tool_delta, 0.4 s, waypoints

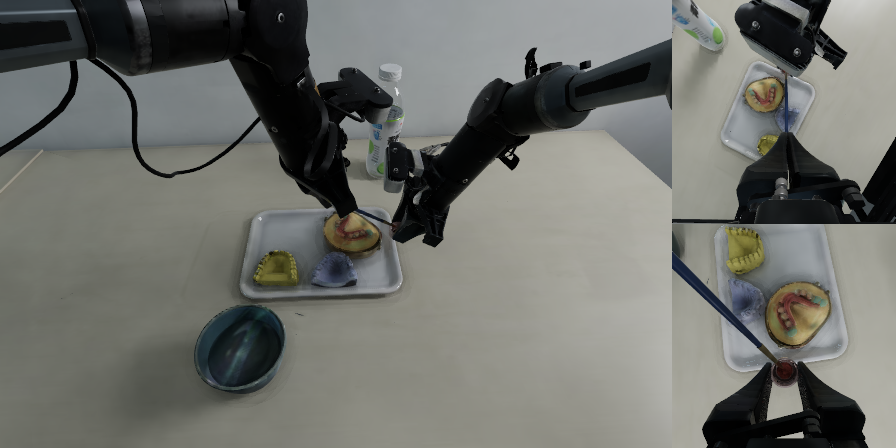R 98 401 391, -44 90 5, 10 0 100, 30. L -14 275 325, 22 95 21, 44 10 -89, 3. Camera 464, -1 71 71, 100 2 0

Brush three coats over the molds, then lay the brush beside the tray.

R500500500500500500489 L481471494504496449497
